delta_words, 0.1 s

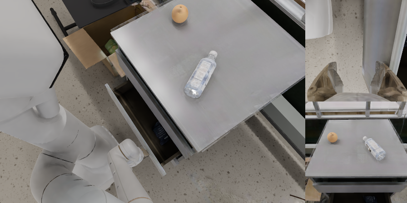R -65 1083 94, 20 98 2, 82 -18 54, 77. Camera 685, 0 93 36, 100 0 0

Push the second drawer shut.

R right 36 down 10 away 27 tipaway 1 ccw 1 tipright 1 open 41
